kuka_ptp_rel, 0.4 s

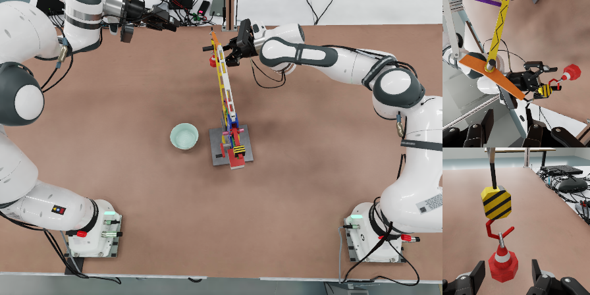R joints -5 79 63 -74 -10 163 -70, 686 45 144, 16 85 -50, 99 -17 3, 63. L joints -16 16 5 -103 -71 113 -133, 623 202 364, 3 -89 -46, 41 44 -80, 44. Camera -124 9 1060, 38 3 -93, 2 -100 -3

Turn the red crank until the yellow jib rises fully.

R: PTP_REL {A1 -5.92, A2 -13.71, A3 0.66, A4 -9.88, A5 -1.28, A6 -11.85, A7 0.35}
R: GRIP(63.7)
L: PTP_REL {A1 -2.22, A2 -12.04, A3 -1.91, A4 -20.38, A5 -13.80, A6 -4.09, A7 4.20}
L: GRIP(44.2)
